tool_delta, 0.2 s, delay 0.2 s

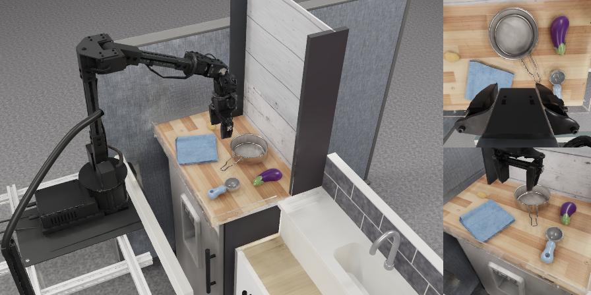R 0 740 975, 2 100 2, 39 1 -92, 56. Camera 858, 0 64 77, 100 0 0

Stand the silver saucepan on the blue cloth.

R527481511500500498491
